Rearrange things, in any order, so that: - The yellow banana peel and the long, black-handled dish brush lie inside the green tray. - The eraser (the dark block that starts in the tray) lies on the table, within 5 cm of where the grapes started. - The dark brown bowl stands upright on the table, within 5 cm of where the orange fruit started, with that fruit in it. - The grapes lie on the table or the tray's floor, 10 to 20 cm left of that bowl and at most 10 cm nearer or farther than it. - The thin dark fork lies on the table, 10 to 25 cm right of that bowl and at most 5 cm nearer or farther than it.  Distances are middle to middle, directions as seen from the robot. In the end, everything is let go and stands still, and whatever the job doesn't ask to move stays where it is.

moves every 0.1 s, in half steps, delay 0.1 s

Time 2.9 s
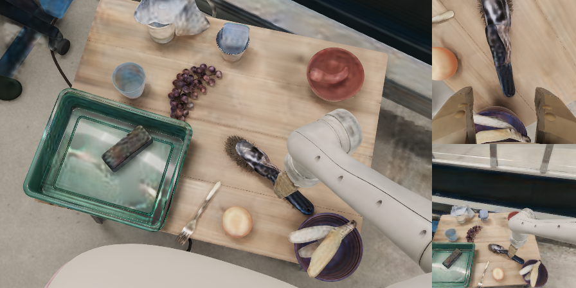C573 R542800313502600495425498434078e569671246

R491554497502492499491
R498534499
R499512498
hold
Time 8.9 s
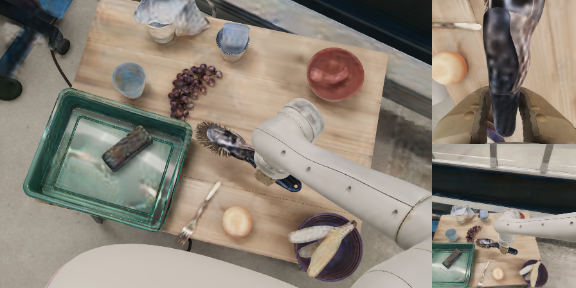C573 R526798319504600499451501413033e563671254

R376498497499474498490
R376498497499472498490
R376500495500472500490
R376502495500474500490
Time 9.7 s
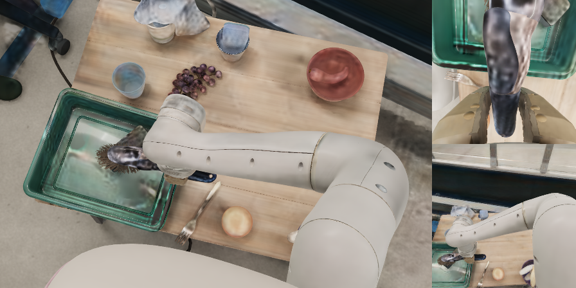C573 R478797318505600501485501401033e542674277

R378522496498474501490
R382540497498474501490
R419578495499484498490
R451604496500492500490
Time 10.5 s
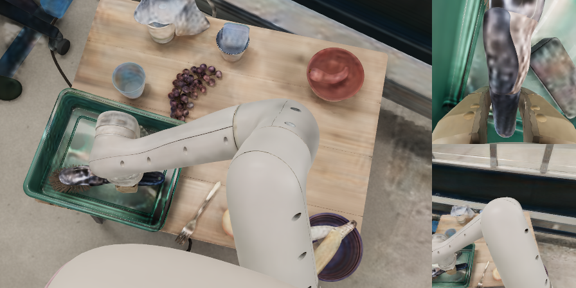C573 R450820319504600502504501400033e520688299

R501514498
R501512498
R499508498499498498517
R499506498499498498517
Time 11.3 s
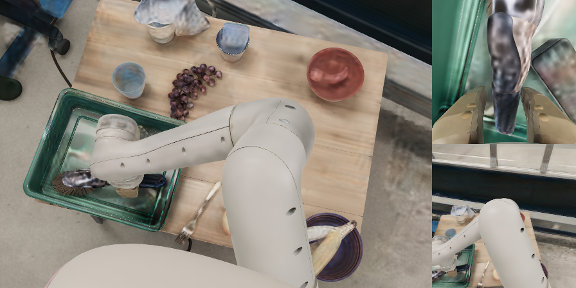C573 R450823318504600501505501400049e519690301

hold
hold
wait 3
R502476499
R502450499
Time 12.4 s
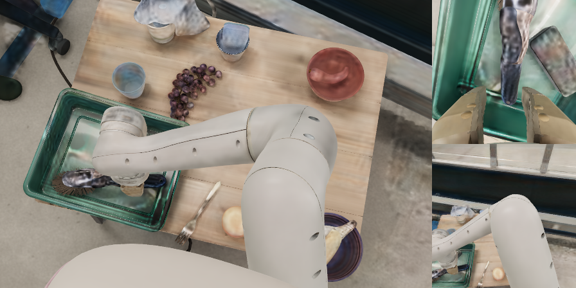C573 R457807316505600501506500400049e527681291

R620454475502490491500
R621466473503488491500
R625476471503488489500
R624482469501488489500
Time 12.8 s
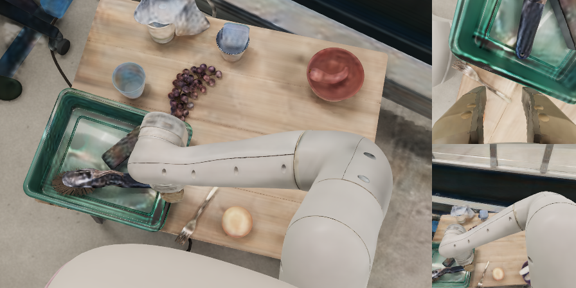C573 R481799311511599503515501401049e541672275

R626488469503488491500
R626492469503488491500
R626492469503488491500
R627494471503490491500
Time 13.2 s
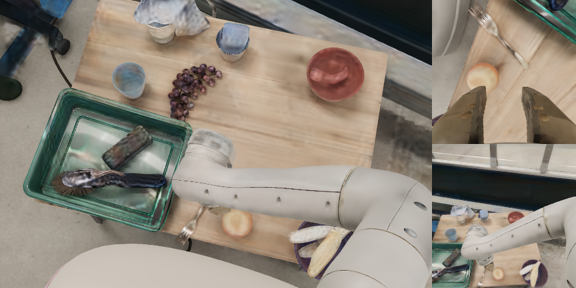C573 R507797305517598506526501404049e551666258

R629494470505490488495
R626494469505488488495
R628494468503488491500
R630496468503490491500
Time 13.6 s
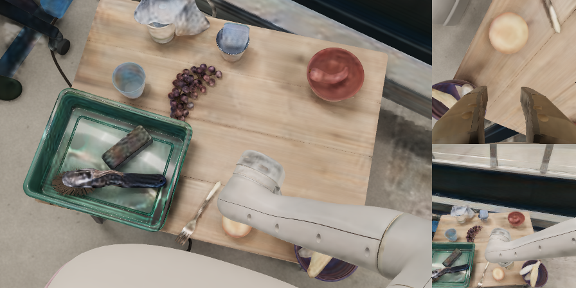C573 R533796299524597511537501407045e557661241

R630498468505490490500
R626498467505490490500
R621502466504492493500
R616506468503494495500
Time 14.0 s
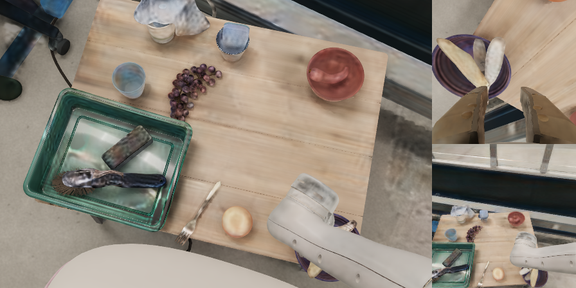C573 R559796294528594516546502411045e561658226

R584516475
R552522485
R521516494
R507506496
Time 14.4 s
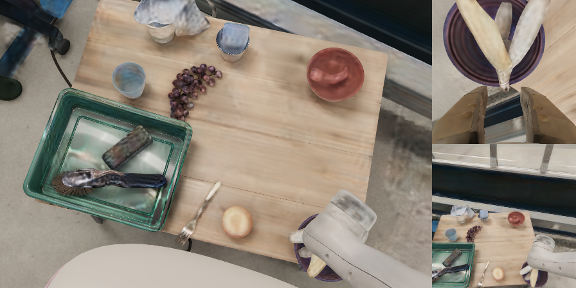C573 R574799290530594518547502412045e563659220

hold
hold
R500512500
R500526500
R500542500
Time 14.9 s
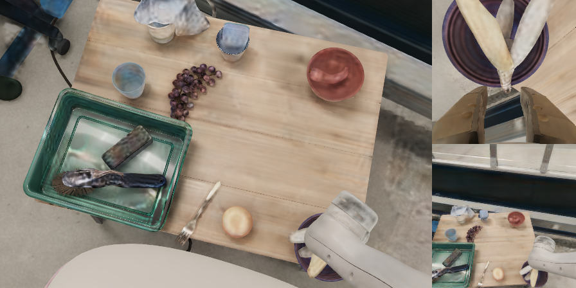C573 R575801290530594518547502412045e564660222

R498550501500498500500
R496548499
R498542499
R498528501
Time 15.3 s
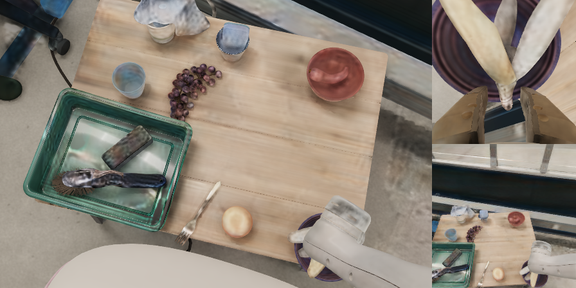C573 R575810290530594519547502412045e567664228

R498516499
R498506501500498500460
R498502501500498500460
R498502501500500500470
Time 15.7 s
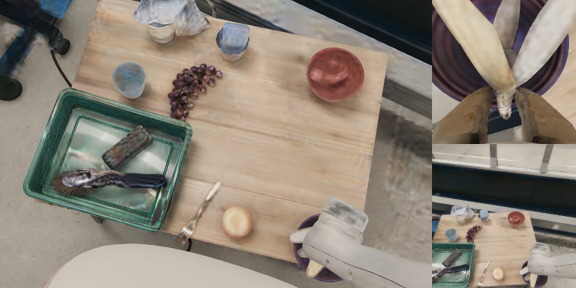C573 R575813290530594519548502412030e569666231

R498502501498500501472
R498502501498500501473
R500502500500500500473
R500490500
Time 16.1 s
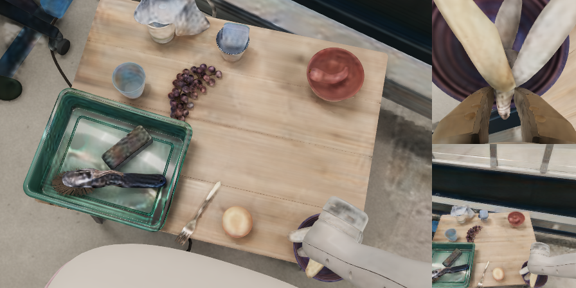C573 R575813290530594518548502412027e568665231

R499480498
R501462502
R501450502
R504450505
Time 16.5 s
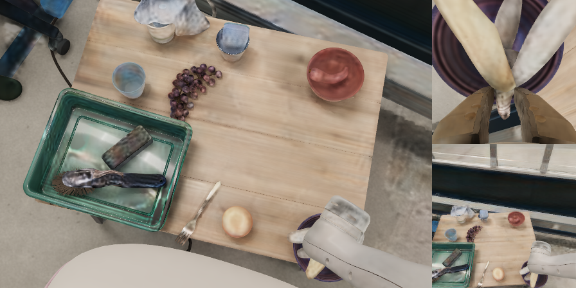C573 R574809289529594517548501412027e567663228

R504456507
R504474505
R503488503
R501496502
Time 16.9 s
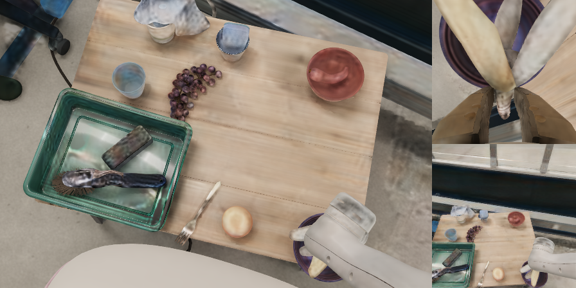C573 R575803290530594518548502412027e564660223

R501496504
R501496504
R501496502
R501496502
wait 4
R491480505
R480462510
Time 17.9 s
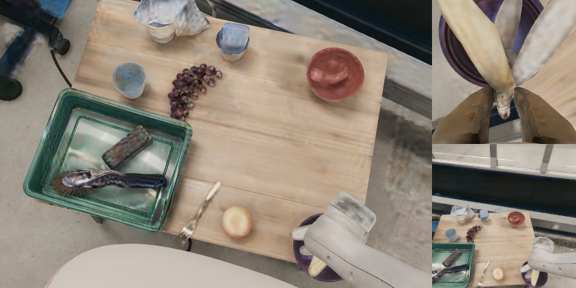C573 R575802290530594518548502412027e564660223

R440460530500496500490
R405470545498494501490
R383480555497486503490
R381486556493482504490
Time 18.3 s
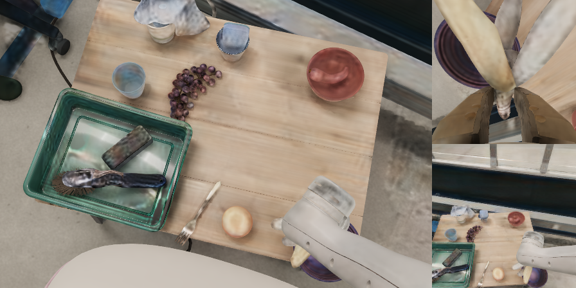C573 R561795296529594517550500413027e560658226

R379492555491482505490
R377496555491480505490
R378500553490480503490
R377502551490480503490
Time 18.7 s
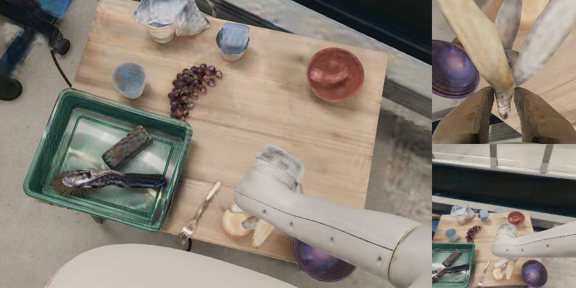C573 R538792307525596514560496420026e557660241

R375502551490480503490
R375502551490480503490
R375504551490480503490
R377504551490482503490
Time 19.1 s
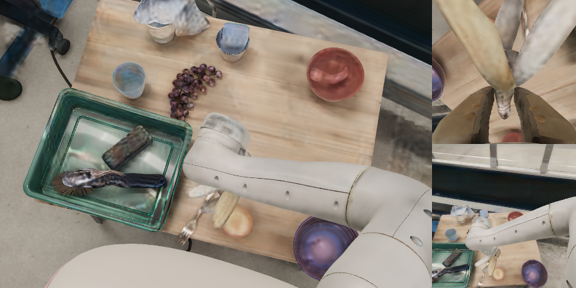C573 R513792318522597511570492429026e549665261

R379502550488482503490
R379502548488482501490
R379504548490482501490
R377506549490480501490
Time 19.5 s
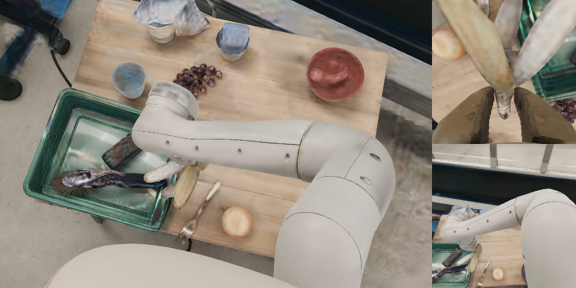C573 R489792329519598506579488440026e537672279

R379506550490482501490
R377508549489482499490
R379514548491482498490
R376520547491482498490
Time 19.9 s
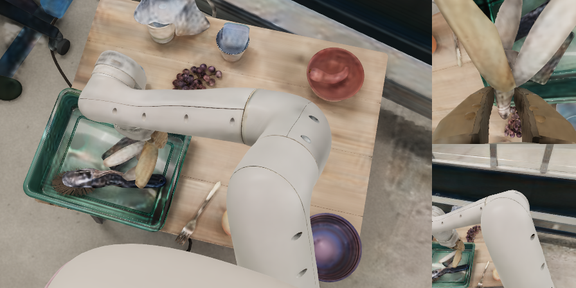C573 R464792340519598502586484452026e519681295

R383532547491484498490
R382542545491484498490e370550549
R399566538493490498490e376552539
R408584535498494499490
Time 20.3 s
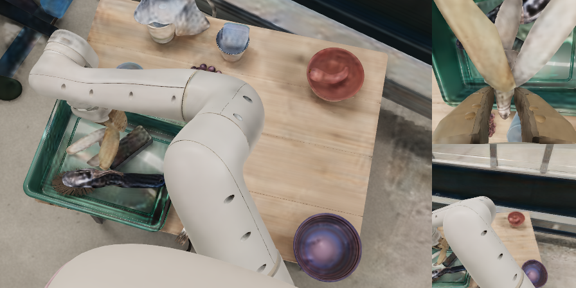C573 R441798350519598498591481463026e497691306

R449592519
R477592507
R497560503
R498530499e480506502
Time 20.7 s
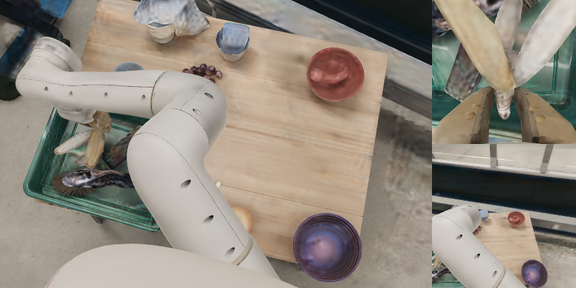C573 R431814355520598498592481465027e484702311

R499520496e480498497
R501512498
R500506500499500498536
R499504498500500500536
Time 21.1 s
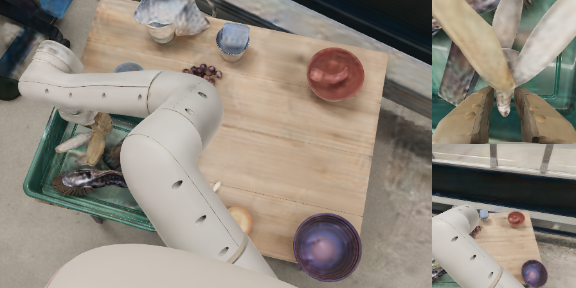C573 R431817355520598497591480465030e482702311

R499504498500498500528
R499504498500498500509
hold
hold
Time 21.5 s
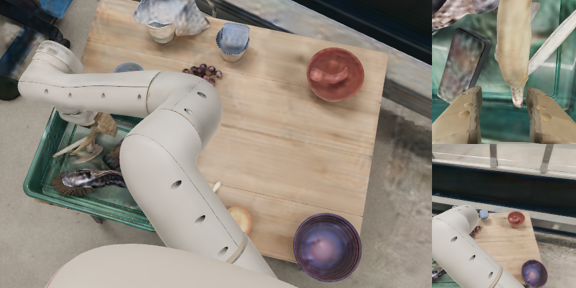C573 R431818354520598497592480465061e481702311

hold
hold
hold
hold
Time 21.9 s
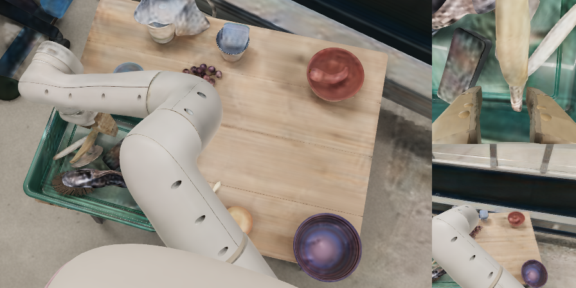C573 R431818354520598498592480465061e481702311

hold
hold
hold
hold
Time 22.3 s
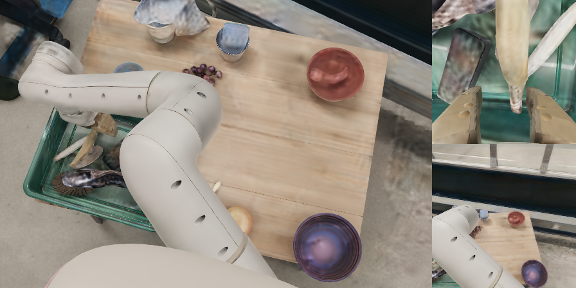C573 R431818354520598497592480465061e481702311

hold
R503478497
R508456493
R541442475
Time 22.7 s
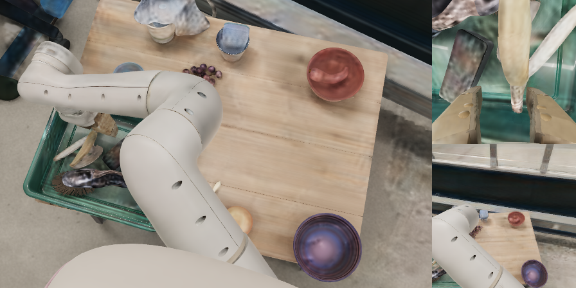C573 R431816354520598497592480466061e483700310

R573444458
R594452445502500506500
R599462439505498509500
R609468439504500507505
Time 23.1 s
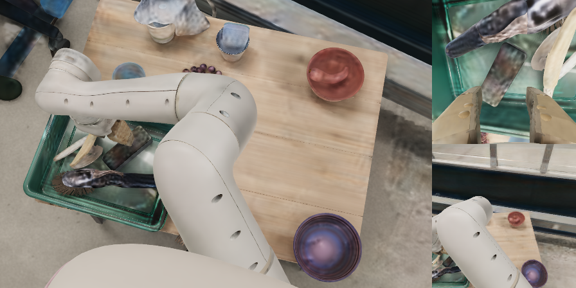C573 R445807344518598498593483467061e498689304

R607472437502500508505
R606478435502498508515
R608482435504498507513
R608484435504498507521
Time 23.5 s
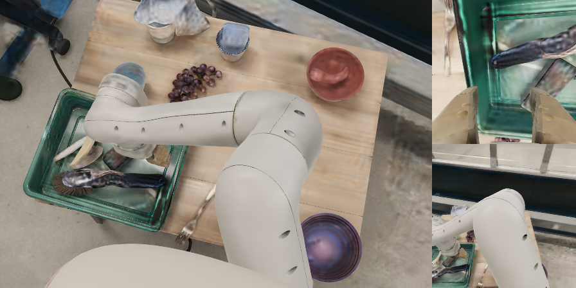C573 R466803330512599501594489469074e520677292

R608484435502498508515
R608486435502500508515
R608488435504500507509
R609492432504500507505
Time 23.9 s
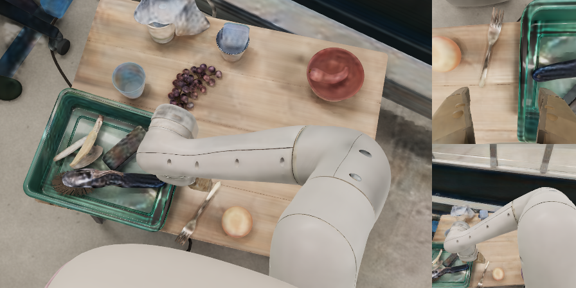C573 R487801316506600503596495471096e539669275

R609496432502500508500
R603508438
R596516443501502504500
R560528462
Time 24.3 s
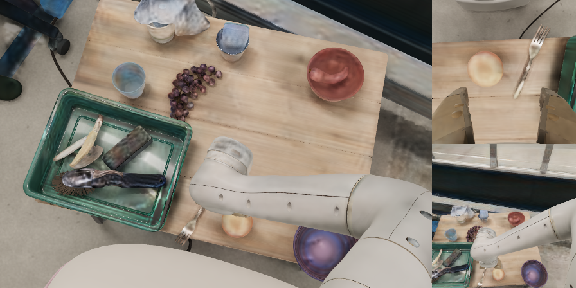C573 R507802303501600504596501473099e551664257

R534536482
R508524493
R505508496
R502500501
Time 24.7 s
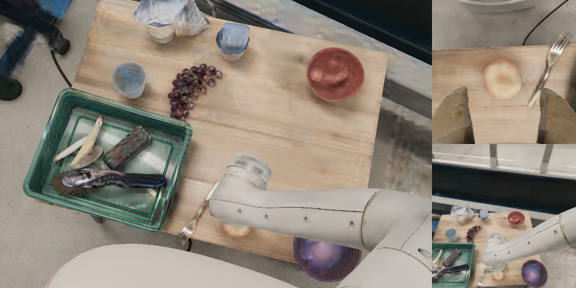C573 R513807299500600504596501473099e554665254

hold
R502514501
R502530501
R503546497
R503554497
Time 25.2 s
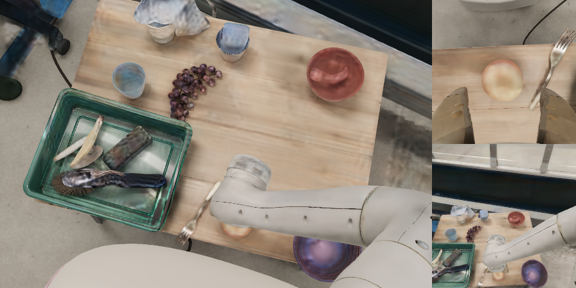C573 R514811300500600505596502472099e554666257

R503552495
R501544496
R501530498
R501518498
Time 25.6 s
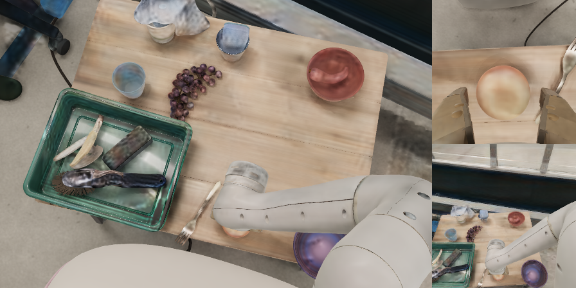C573 R514821299500600505596501472099e554671265

R502508499499500498460
R500502500500500500460
R502500499500500500460
R502500499500500500460
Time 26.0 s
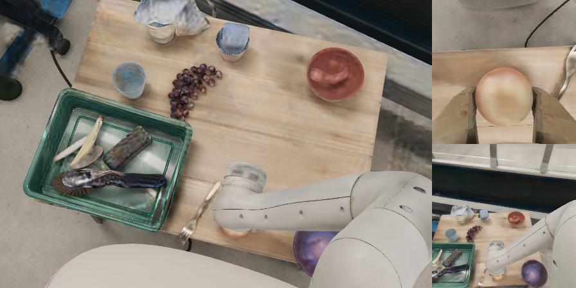C573 R514822299500600504596501472073e554672267

R502500499500500500460
R502500499500502500460
R502490499
R502480499
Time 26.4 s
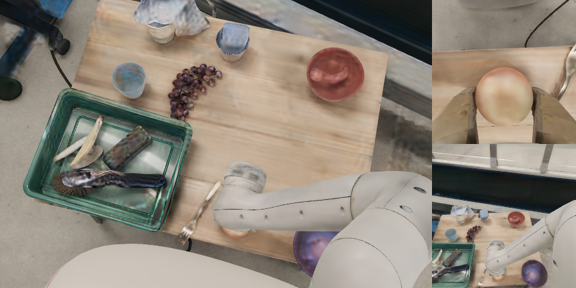C573 R514822299500600504596501472073e554672266

R501462502
R499450504
R498452507
R499460504
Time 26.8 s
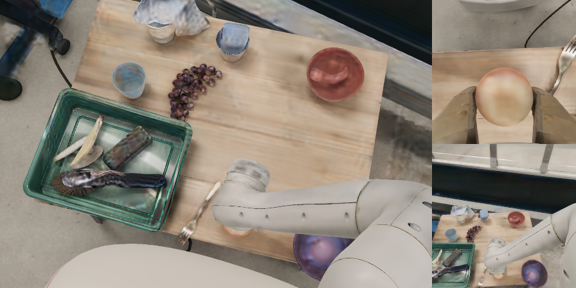C573 R514815298500600504596501472073e554668260

R499478504
R497492505
R499496502
R499496502
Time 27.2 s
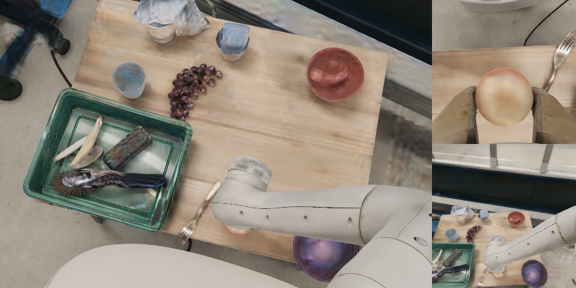C573 R514812299500600504596501472073e554666256

R499498502
R497498503
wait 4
R506480498
R512462497
R547458490
R578462481
R605472473
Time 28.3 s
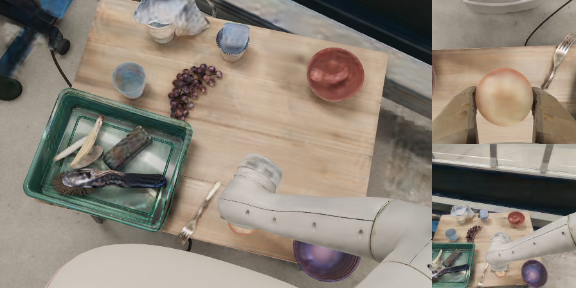C573 R519805297499600504596502473073e556663247

R611484467
R615494464
R615496466
R613508465
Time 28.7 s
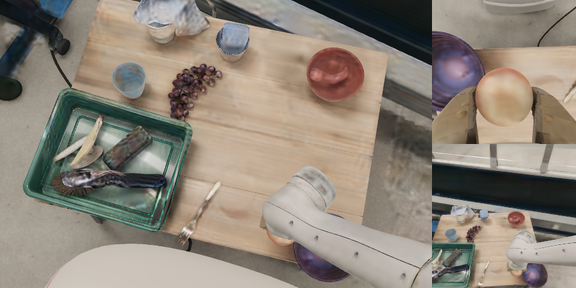C573 R541801291500600504596501473073e561660231

R609518468
R594548472
R580570474
R542576481
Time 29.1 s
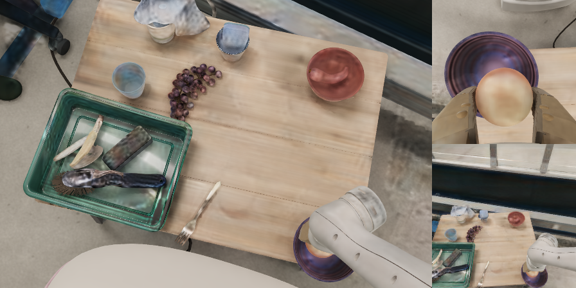C573 R562807286500600505596501472073e566662225

R517570489
R502546493
R500524492
R501512496
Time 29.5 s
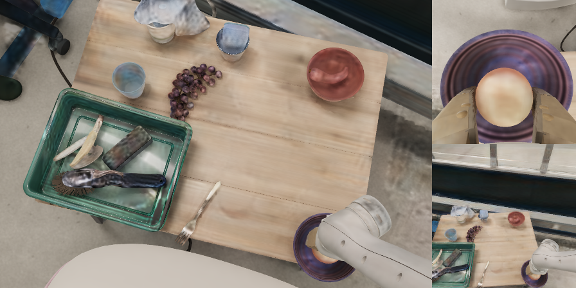C573 R566818284500600505596501471073e571667232

R499510496
R499506498500498500514
R499504498500498500512
R501504496500500500509
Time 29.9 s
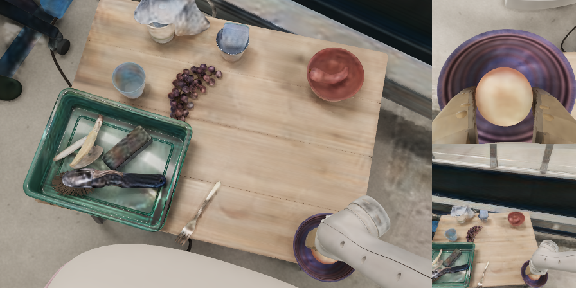C573 R566819284500600505596501472078e571668232

R501504496
R501502496
R499502498
hold
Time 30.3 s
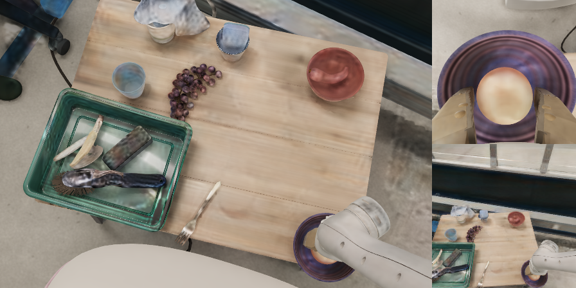C573 R566820284500600505596501472083e571667232

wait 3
R500480500
R500462500
R484436509497500490500
R467422514497500482500
R435426526496496472460
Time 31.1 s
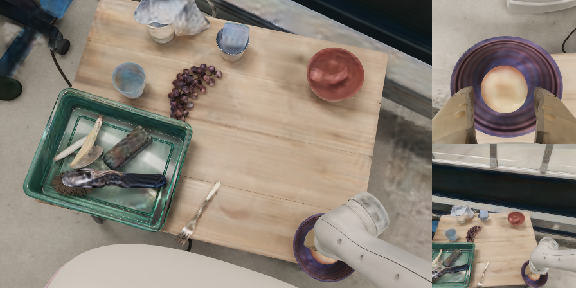C573 R564811284505600502596496471083e567663230

R418438526492496465460
R412470532493492471467
R421498528495494476485
R459522510494496487495
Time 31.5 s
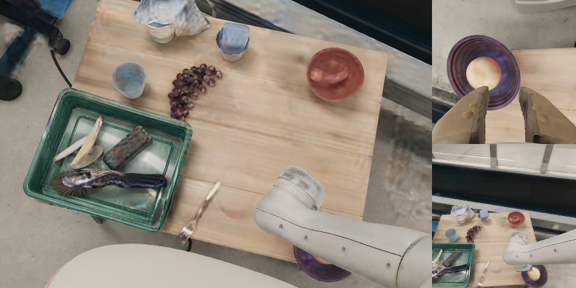C573 R550801288527596498592474471039e557659239

R488536501497494497500
R505524496
R501508498
hold
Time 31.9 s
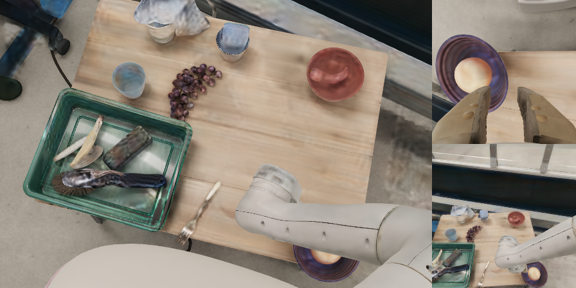C573 R547806289530595496592470474036e556662249

hold
R506516498
R510532497
R514542492
R515546494
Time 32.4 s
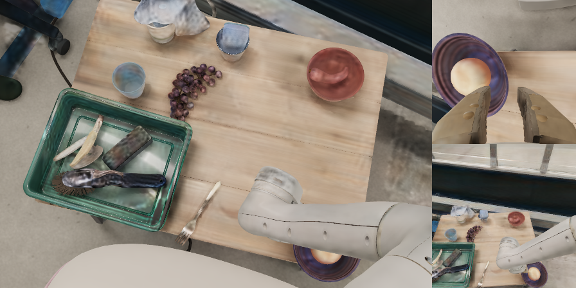C573 R548810289530595497592470473036e556664251

R510536493
R507522494
R503510497500500500463
R502504499500502500463
